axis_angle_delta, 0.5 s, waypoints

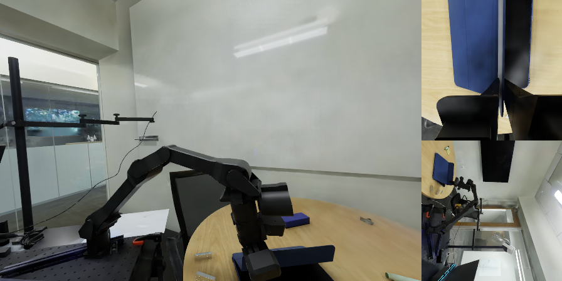R 495 -74 98, 19 22 -96, 19 -96 -19, 2. Camera 433 -491 436, -10 99 -7, 99 10 -4

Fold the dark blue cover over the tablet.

position: 0.0 -0.8 -3.4; rotation: -0.32 0.91 0.26 1.1; gripper: 0.0
